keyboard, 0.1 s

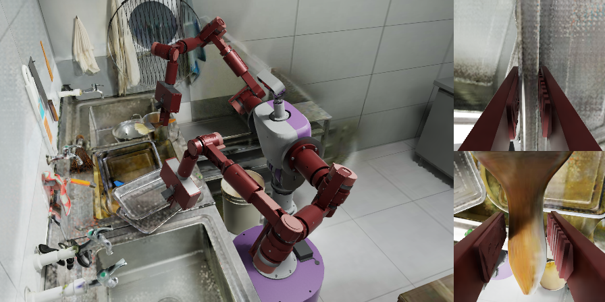R -279 732 1304, -22 96 -14, -53 0 85, 32. L -198 832 887, -34 92 18, -58 -36 73, 12. Base. Camera 970, 0 56 83, 100 0 0

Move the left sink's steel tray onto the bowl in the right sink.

R> x32 L> a8 r4 w26 e2 x12
